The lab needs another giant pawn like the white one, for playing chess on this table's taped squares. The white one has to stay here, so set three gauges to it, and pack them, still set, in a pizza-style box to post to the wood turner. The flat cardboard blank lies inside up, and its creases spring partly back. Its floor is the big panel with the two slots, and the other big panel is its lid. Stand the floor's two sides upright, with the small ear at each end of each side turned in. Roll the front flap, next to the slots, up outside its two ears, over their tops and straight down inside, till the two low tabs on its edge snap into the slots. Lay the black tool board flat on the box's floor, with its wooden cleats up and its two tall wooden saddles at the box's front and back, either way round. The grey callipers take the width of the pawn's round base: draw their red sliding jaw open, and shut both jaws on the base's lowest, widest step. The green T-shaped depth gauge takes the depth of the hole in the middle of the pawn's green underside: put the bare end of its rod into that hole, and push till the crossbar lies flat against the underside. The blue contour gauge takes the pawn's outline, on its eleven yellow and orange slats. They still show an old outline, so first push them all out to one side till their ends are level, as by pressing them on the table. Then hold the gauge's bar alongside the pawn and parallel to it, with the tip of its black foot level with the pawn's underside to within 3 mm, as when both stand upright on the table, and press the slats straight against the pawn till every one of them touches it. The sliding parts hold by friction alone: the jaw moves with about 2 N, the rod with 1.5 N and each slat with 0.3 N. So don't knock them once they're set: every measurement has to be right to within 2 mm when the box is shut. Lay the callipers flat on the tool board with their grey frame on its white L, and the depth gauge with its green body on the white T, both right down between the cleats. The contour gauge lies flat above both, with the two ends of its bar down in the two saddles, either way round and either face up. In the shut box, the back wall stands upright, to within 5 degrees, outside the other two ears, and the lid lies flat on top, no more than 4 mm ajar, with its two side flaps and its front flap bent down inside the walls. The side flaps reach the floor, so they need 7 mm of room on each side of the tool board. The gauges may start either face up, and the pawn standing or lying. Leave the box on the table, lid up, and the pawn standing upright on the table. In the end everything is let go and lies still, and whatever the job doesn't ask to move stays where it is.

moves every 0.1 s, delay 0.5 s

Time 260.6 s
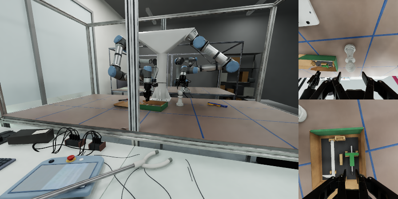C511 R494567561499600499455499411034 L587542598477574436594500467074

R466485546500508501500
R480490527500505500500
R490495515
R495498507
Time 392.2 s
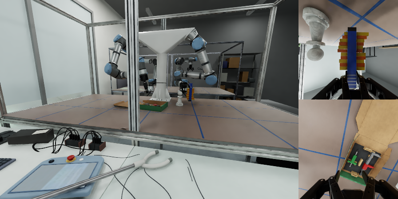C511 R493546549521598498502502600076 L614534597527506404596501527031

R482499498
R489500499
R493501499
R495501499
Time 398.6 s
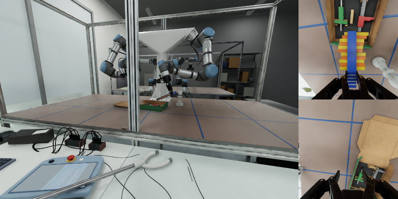C511 R464542543511599494514504599076 L552549551531594482533507594031

L466512513508504512490
L479507509506502507490
L488504506503501504490
L494503503
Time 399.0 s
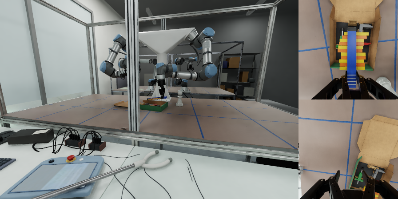C511 R464542543511599494514504599076 L531559556507600494536503593031

L498502502
L499502501
L500501502
hold
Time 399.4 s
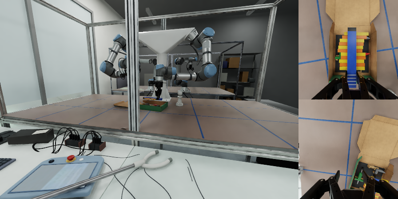C511 R464542543511599494514504599076 L522562559496600501540500592031

hold
hold
L501505502
L501509501
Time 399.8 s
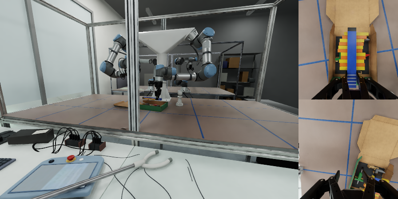C511 R464542543511599494514504599076 L521563560495600502540500592031

L501512501
L502515500
L502515500
L503514500
L503513500
L503512500501500499490
L502509500
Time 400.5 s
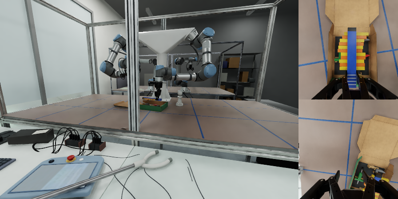C511 R464542543511599494514504599076 L521564560495600503540500592031

L502508499
L501507500
L500506500
L499506500
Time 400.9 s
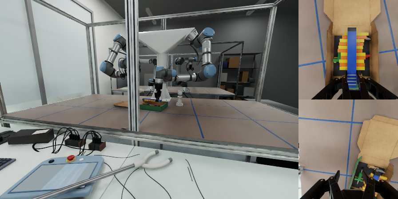C511 R464542543511599494514504599076 L521567561495600503540500592031

L499506500
L499505499
L499505499
L500504499
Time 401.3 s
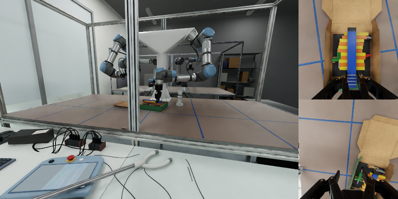C511 R464542543511599494514504599076 L522570561496600503539499592031

L500504499
L500504499
L500504499
L500504499
